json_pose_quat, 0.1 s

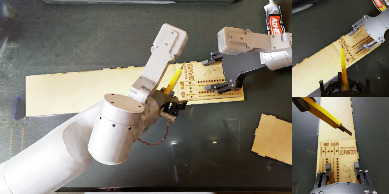R 418 -129 22, -5 72 -70, 100 8 1, 49. L 354 -27 94, 43 -32 -84, -43 -90 11, 10. Camera 140 9 871, 26 0 -97, 0 -100 0
{"right": {"position": [0.418, -0.129, 0.022], "rotation": [0.282, -0.624, -0.677, -0.270], "gripper": 0.049}, "left": {"position": [0.354, -0.027, 0.094], "rotation": [0.114, 0.940, -0.198, 0.254], "gripper": 0.010}}

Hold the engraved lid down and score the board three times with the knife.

{"right": {"position": [0.415, -0.130, 0.017], "rotation": [0.283, -0.626, -0.677, -0.264]}, "left": {"position": [0.360, -0.019, 0.089], "rotation": [0.098, 0.965, -0.126, 0.207], "gripper": 0.000}}
